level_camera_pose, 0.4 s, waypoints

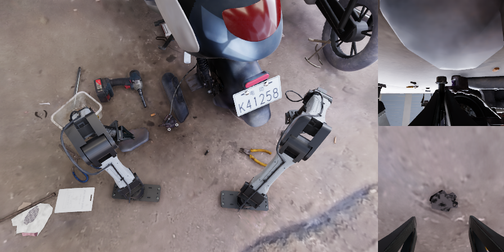R 502 890 452, 0 100 0, 8 0 -100, 59. L -246 885 398, 69 71 16, -23 1 97, 8. Camera 952, 2 89 46, 100 -2 0
R626722363500600500508500400059 L439721350569571516477501597008

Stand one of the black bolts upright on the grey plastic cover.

R625723362499600499509499400059 L439721349569570516477501597001
